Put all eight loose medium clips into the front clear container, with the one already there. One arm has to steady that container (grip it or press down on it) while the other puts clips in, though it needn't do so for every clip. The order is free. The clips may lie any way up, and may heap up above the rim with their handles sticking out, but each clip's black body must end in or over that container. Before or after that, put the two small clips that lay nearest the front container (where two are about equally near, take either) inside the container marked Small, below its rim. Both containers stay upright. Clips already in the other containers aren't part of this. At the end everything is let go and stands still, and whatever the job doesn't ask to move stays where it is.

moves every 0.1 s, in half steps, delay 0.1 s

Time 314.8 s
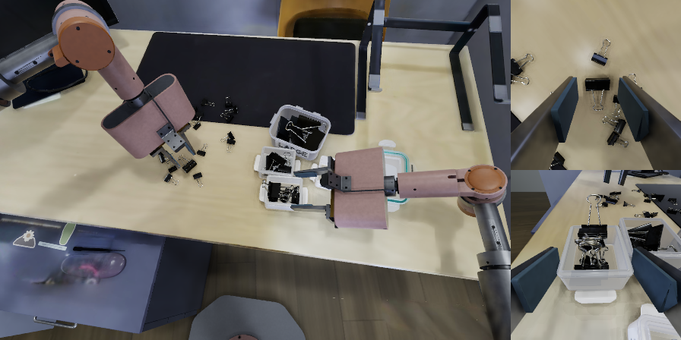C566 R504634296411543511513500599064e571601206 L446633315518597482430500429036e372564273

hold
hold
hold
hold
L502512500500498500508
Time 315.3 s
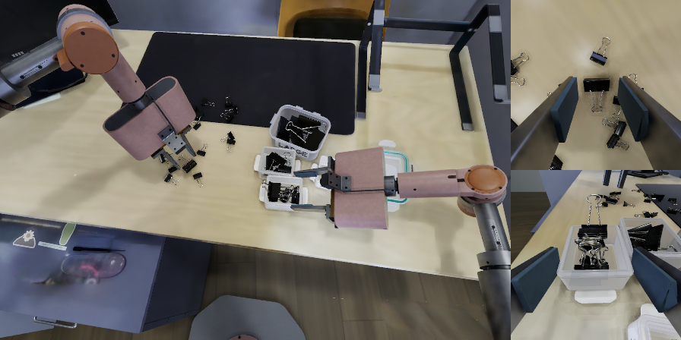C566 R504634296411543511513500599064e571601206 L446633315518597482430500429036e372565272

L502524498500496500508
L502534496
L502542498
L502534498
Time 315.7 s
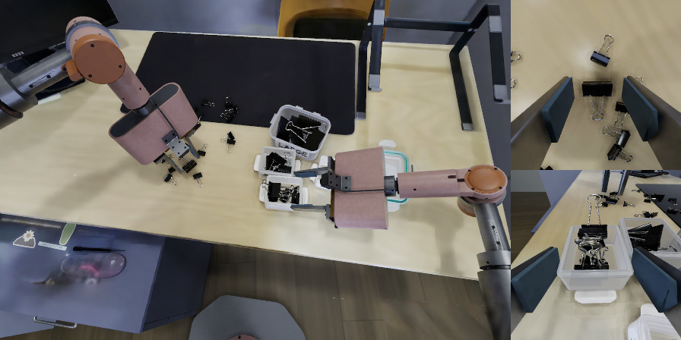C566 R504634296411543511513500599064e571601206 L446638314519597482431500428044e373567271

L500522498
L500510500
hold
hold
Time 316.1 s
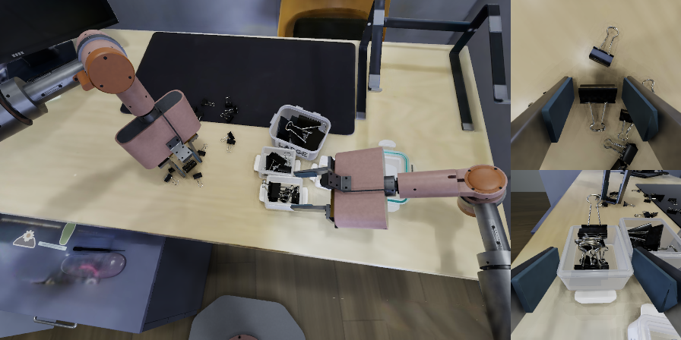C566 R504634296411543511513500599064e571601206 L446642314519597482431500427044e374568270

hold
hold
L500500500500500500482
L500500500500500500482
L500500500500500500494
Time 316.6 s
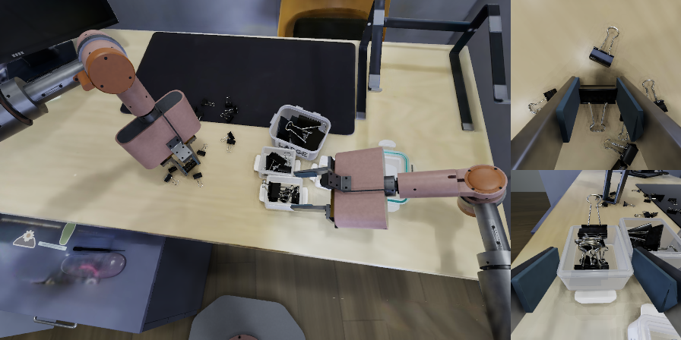C566 R504634296411543511513500599064e571601206 L447642314519597482431500428031e374568270

L500500500500500500495
L500500500500500500495
L500484500500500500505
L500470500
L506454497498486502500
L514444496497472504500
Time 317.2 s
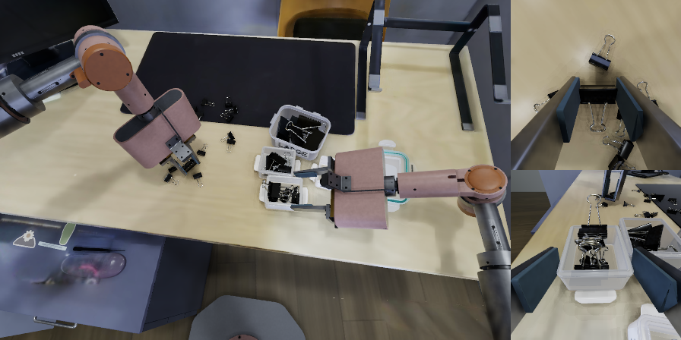C566 R504634296411543511513500599064e571601206 L447639313518597482433499426031e374568271

L523452493493454507500
L529464490491438509500
L535474488489432509500
L537480487489430509500
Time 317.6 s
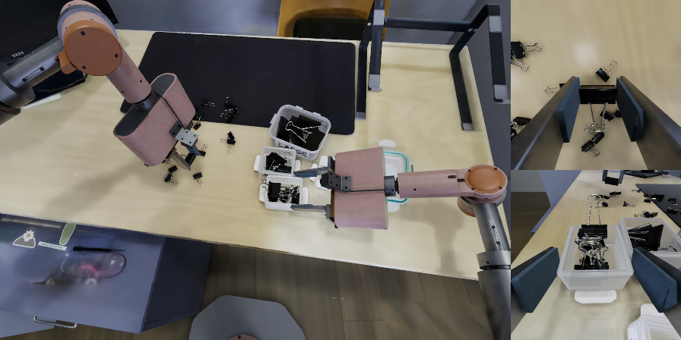C566 R504634296411543511513500599064e571601206 L451629312519597484468490406031e376567271

L537486486489430509500
L537490486489428509500
L537492486489428509500
L537492486487428508500e522500495
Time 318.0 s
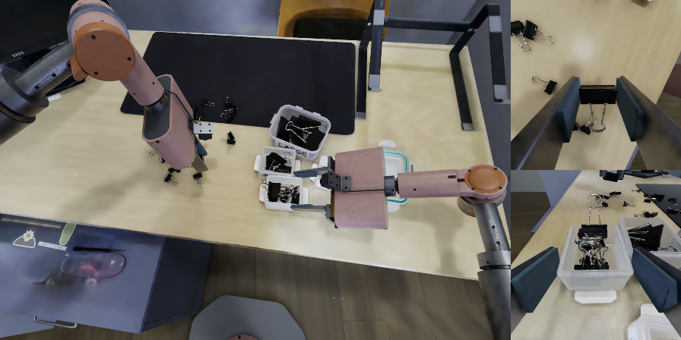C566 R504634296411543511513500599064e571601206 L458627310519597486525482405031e382569268

L537494486487428508500e516496498
L535494488489430509500
L535492488489428507500
L539492485489428505500
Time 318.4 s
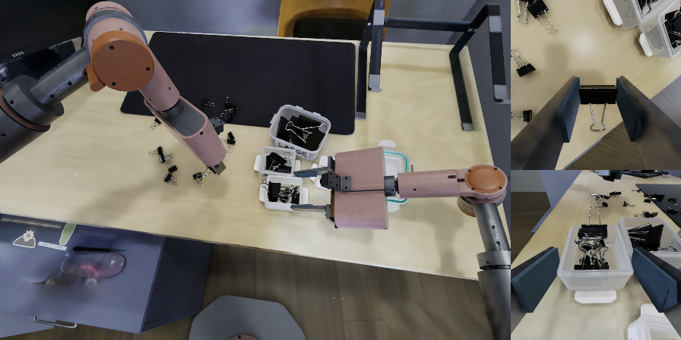C566 R504634296411543511513500599064e571601206 L466626307520597489574477436031e388570266

L537494486487428506500e520496496
L536494484487428506500e516490502
L535494486487430508500
L535494488489430505500
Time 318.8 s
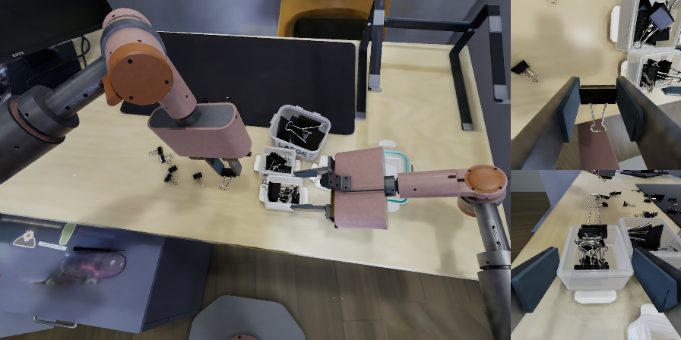C566 R504634296411543511513500599064e571601206 L473624304521597491597478490031e393571264

L539492485488428503500
L536492484486428504500e520492498
L537492486486428504500e506480513
L535494488486430504500
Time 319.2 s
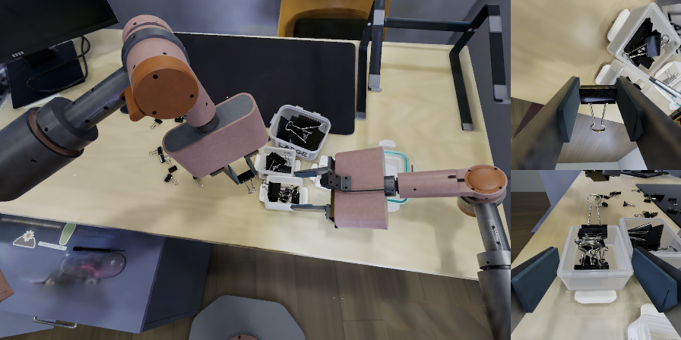C566 R504634296411543511513500599064e571601206 L482623300523597493587483547031e399571261

L533494488486428504500
L535494488486428504500e506474515
L535498488488432503500
L531502488488432503500
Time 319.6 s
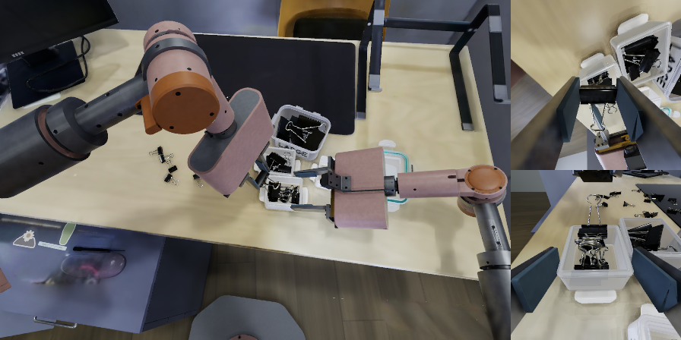C566 R504634296411543511513500599064e571601206 L488622298523597495547493588031e401567264

L525510491490448501500
L519516494494464501500
L510530497496480500500
L502542500
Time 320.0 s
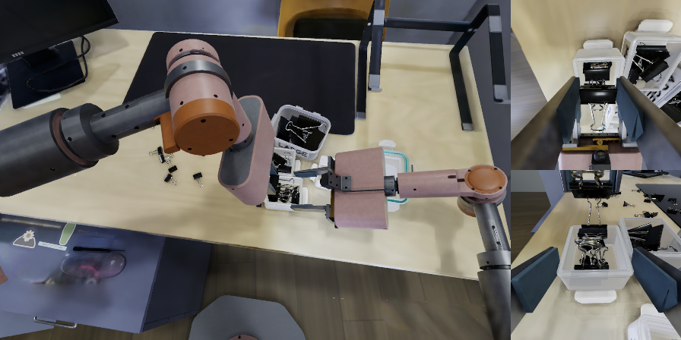C566 R504634296411543511513500599064e571601206 L494624297524597497513500599031e402564266

L500536498
L498526498
L498512500
hold
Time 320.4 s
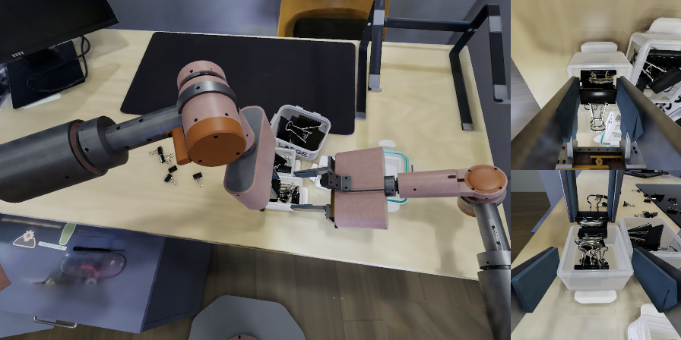C566 R504634296411543511513500599064e571601206 L494630297524597497512500599031e402565265

hold
hold
L500500500500498500514
hold
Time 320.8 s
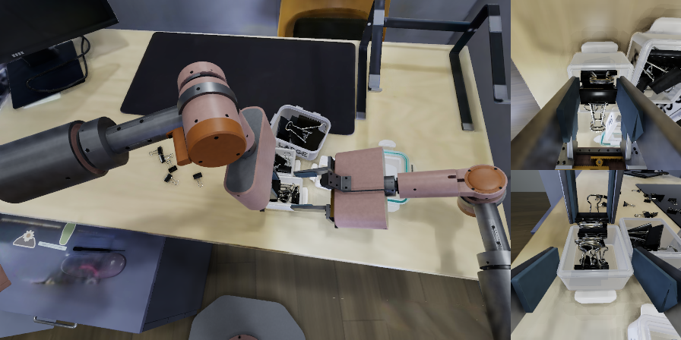C566 R504634296411543511513500599064e571601206 L494630297524597497512500599036e402565265

L500500500500500500495
L502500500500500500490
hold
hold
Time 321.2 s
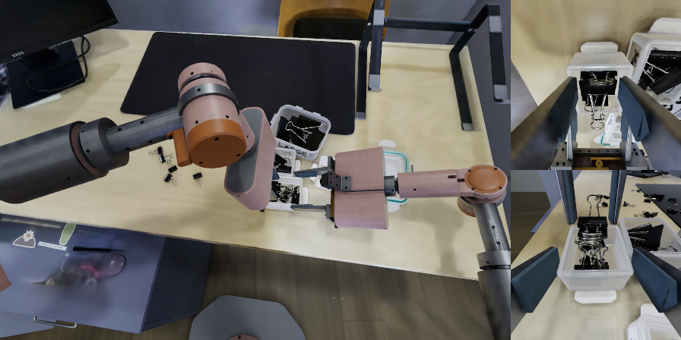C566 R504634296411543511513500599064e571601206 L494631297524597497512500599036e402565265

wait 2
L500484500
L500466500
L498458502502506500500
L495456507502510500500
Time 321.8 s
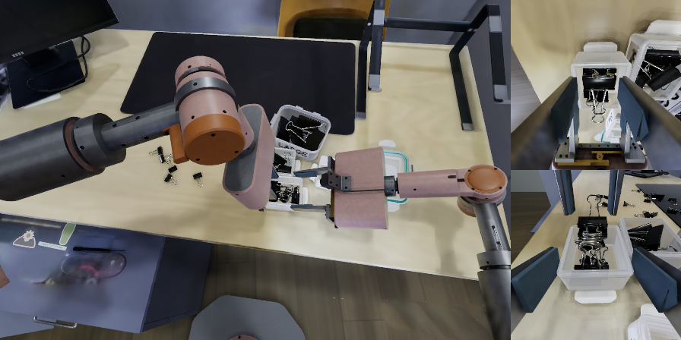C566 R504634296411543511513500599064e571601206 L494627296523597497512500599036e401564266

L483468522508530497500
L472482536514548496500e479502509
L461492547518560496500e473506507
L458496551520570496500
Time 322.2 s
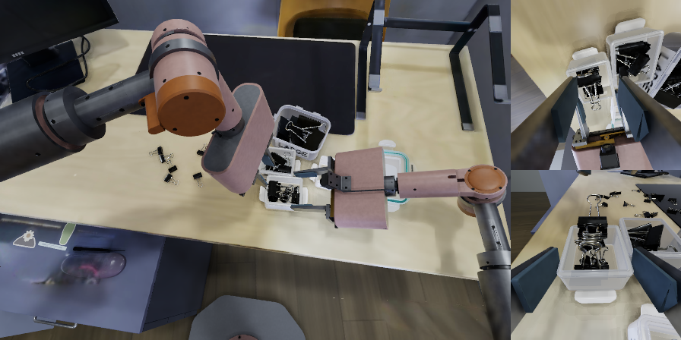C566 R504634296411543511513500599064e571601206 L490621302524597498541492591036e398561269

L452502554522572497500
L452502554522572497500
L452502554522570497500e465500510
L452502556522570495500e470504506
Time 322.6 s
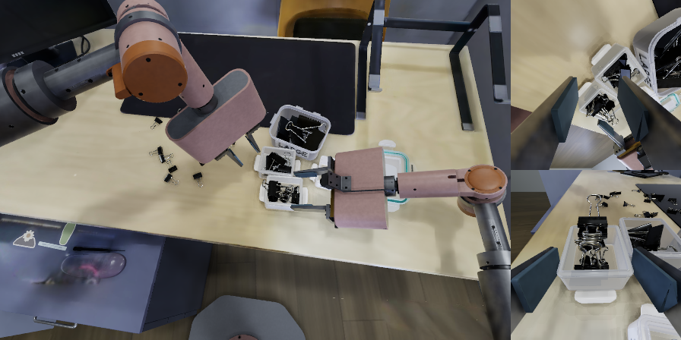C566 R504634296411543511513500599064e571601206 L481621312527596499583478551036e390559273

L454502554522570495500
L452502554522572497500
L452502554524572499500
L454502556524570497500e477496507
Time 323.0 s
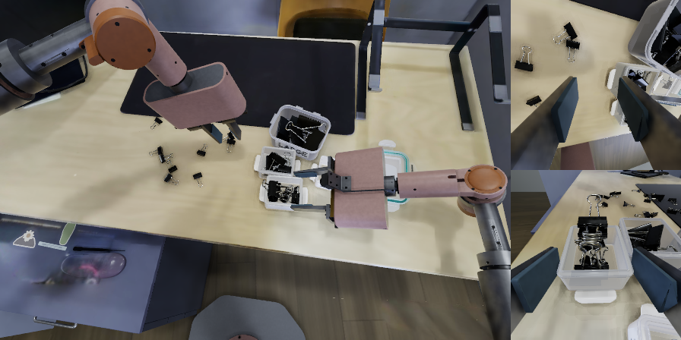C566 R504634296411543511513500599064e571601206 L471622323529596500595471493036e383558275

L452502554524570497500e480498504
L454502552524568497500
L452502554526570499500
L452502556526570499500
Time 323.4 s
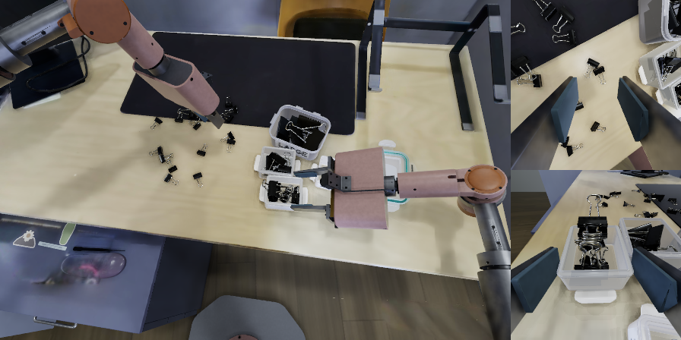C566 R504634296411543511513500599064e571601206 L461623334531595501574477437036e378556277

L452502554526570499500e493486507
L452502554526570501500e497486506
L458508549524564501500
L459512547522560499500
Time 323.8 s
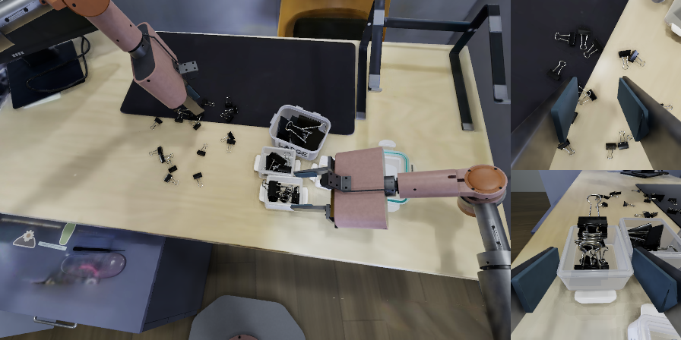C566 R504634296411543511513500599064e571601206 L452624345533594503527494404036e376552279

L470522534516542500500
L481530522510522501500
L491534509504510500500
L500536502
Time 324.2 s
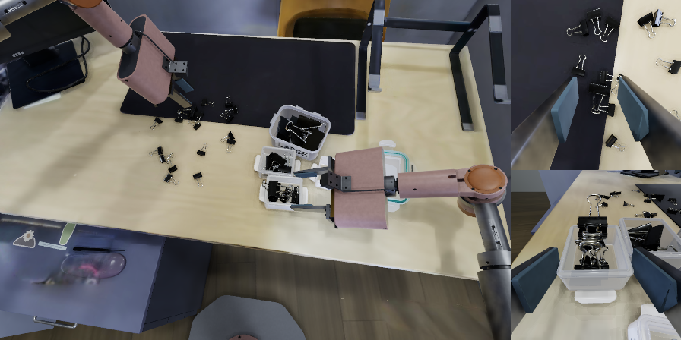C566 R504634296411543511513500599064e571601206 L445628353534594505499505400036e377549280

L500522500
L500506500
hold
hold
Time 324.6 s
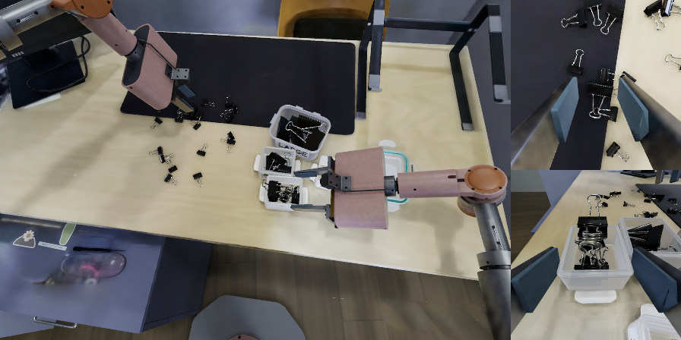C566 R504634296411543511513500599064e571601206 L445632352534594504499505400036e378550279

L500512498500504500509
L498522496500508500509
L496532497
L498538498
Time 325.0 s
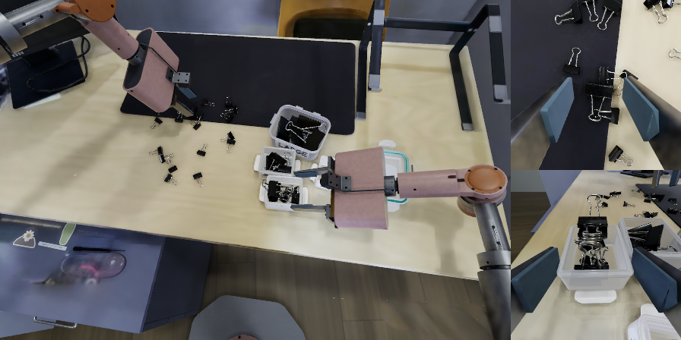C566 R504634296411543511513500599064e571601206 L445635352534594503496505400045e380550279

L500530500
L500520500
L502510500
hold
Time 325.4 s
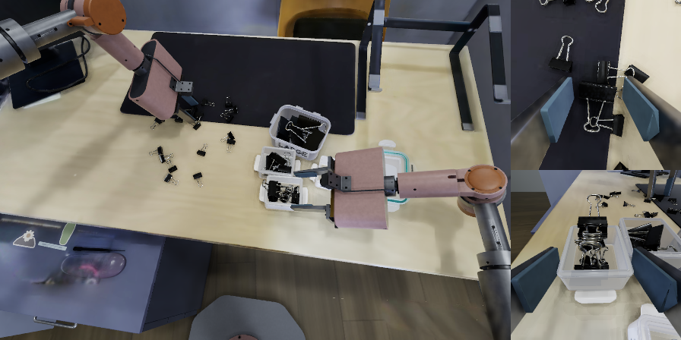C566 R504634296411543511513500599064e571601206 L445641352534594503496505400045e384550278

hold
hold
hold
L500500500500502500481
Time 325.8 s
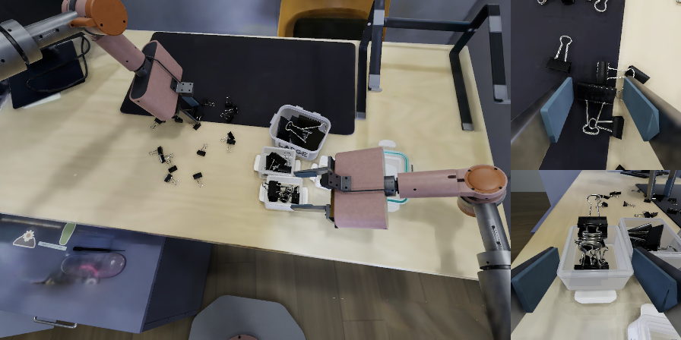C566 R504634296411543511513500599064e571601206 L445641352534594503496504400045e384550278

L500500500500502500481
L500500500500500500494
L500500500500500500494
L500500500500500500494
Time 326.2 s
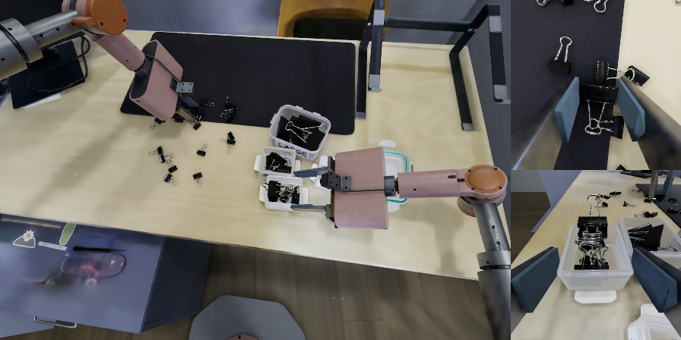C566 R504634296411543511513500599064e571601206 L445641352534594503495505400033e384549279

L498484500500500500504
L498470500
L507452491496490500500
L514438482492478499500
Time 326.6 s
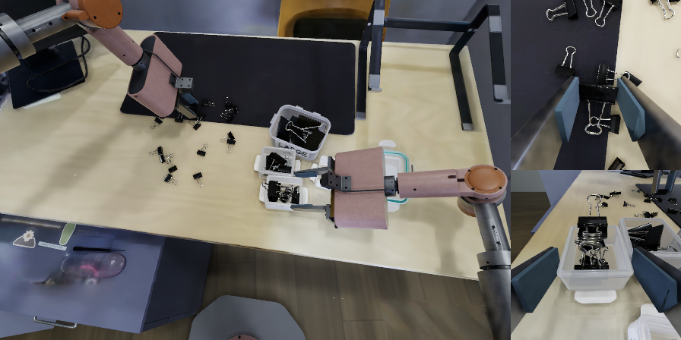C566 R504634296411543511513500599064e571601206 L446636351535594502498503400033e381550279

L524446469486462500500
L533462456480446500500
L540476447478440501500
L543486442476436501500
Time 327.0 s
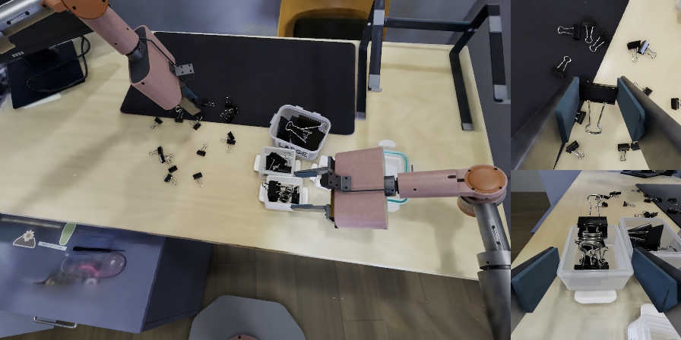C566 R504634296411543511513500599064e571601206 L451626345534594502534490406033e375553278

L545488442476434501500
L544490444476434501500
L546490444476434501500e526532479
L545490442476434501500e530532478
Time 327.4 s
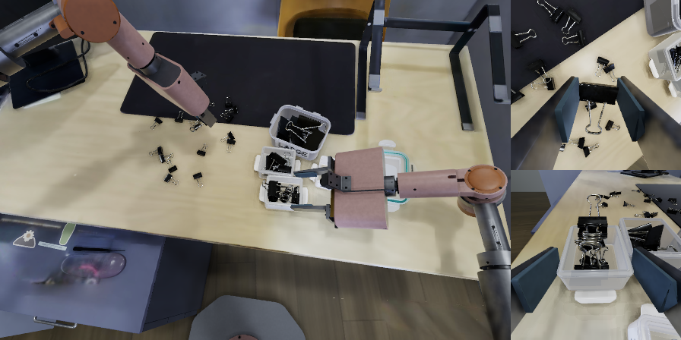C566 R504634296411543511513500599064e571601206 L460624333531595501577476441033e377559275

L547488442476434501500
L545488442476434501500
L545488442476432501500
L547488442478432503500
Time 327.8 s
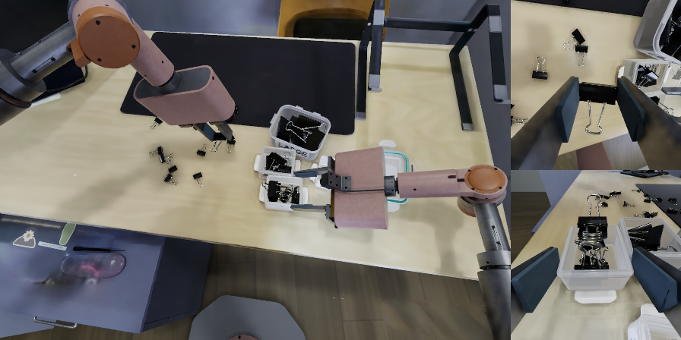C566 R504634296411543511513500599064e571601206 L469622321530595500595470494033e383565271

L548490444478434503500
L548488444478434501500e533508486
L546490446478432501500e529502488
L544492450478434503500
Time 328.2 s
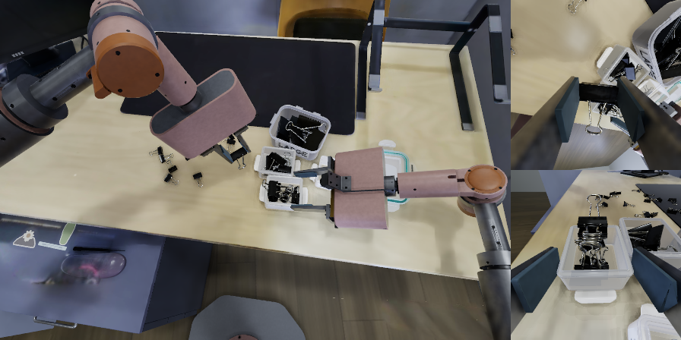C566 R504634296411543511513500599064e571601206 L478619310529596499583476550033e391568266

L545494456478436505500
L546494460480438504500
L535496472486454502500e520488500
L524498483490470501500e505482511
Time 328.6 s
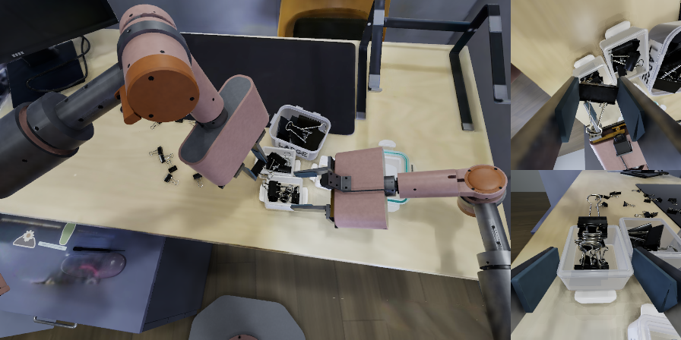C566 R504634296411543511513500599064e571601206 L488618301527596497550488586033e399569263

L523502489490466503500
L525504489490462503500
L523512487490464503500
L523520487490466503500
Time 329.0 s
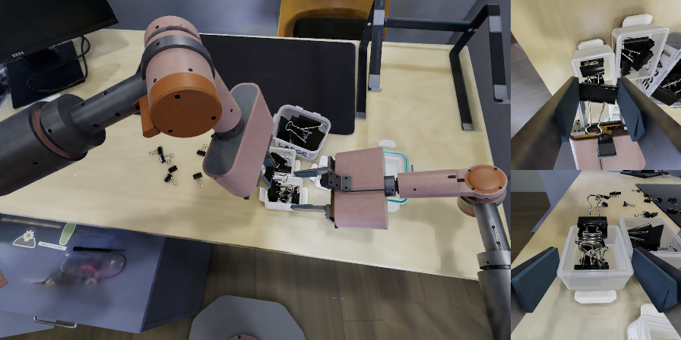C566 R504634296411543511513500599064e571601206 L493619298526596497523497597033e401565265

L513536492494482501500
L504546500
L500536500
L498526498
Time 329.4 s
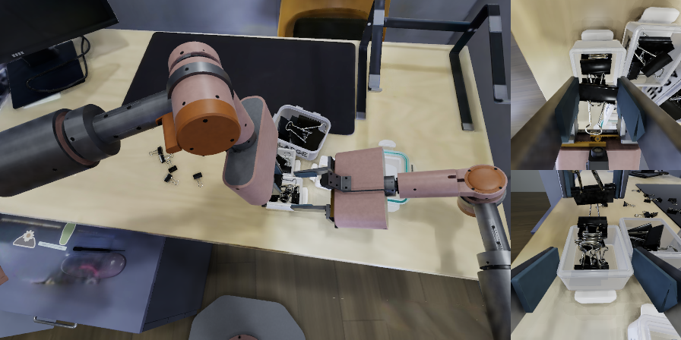C566 R504634296411543511513500599064e571601206 L495625297526596497512500599033e402564266

L500512498
hold
hold
hold
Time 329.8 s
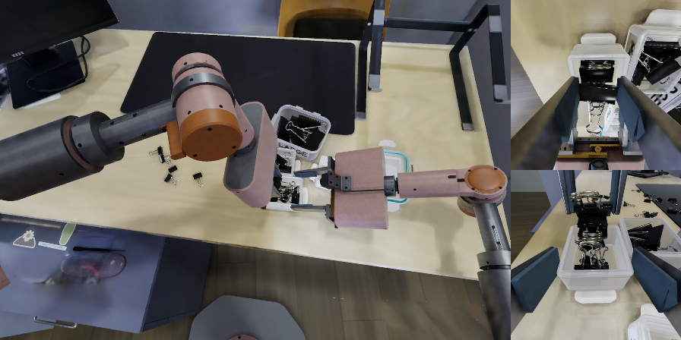C566 R504634296411543511513500599064e571601206 L495628297526596497512500599033e401565265

L500500500500498500514
hold
L500500500500500500494
L500500500500500500490
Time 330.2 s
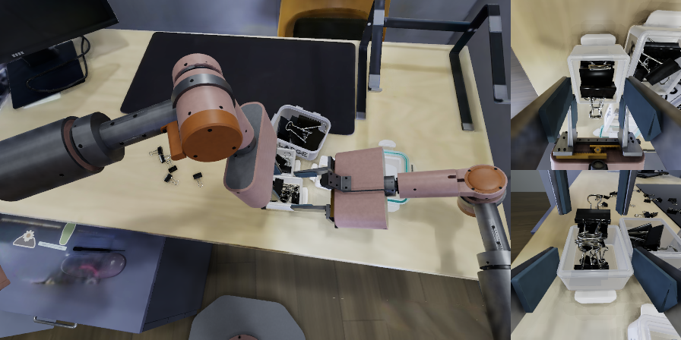C566 R504634296411543511513500599064e571601206 L495628297526596497511500599043e401565265

hold
hold
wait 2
L500484500
L500466500
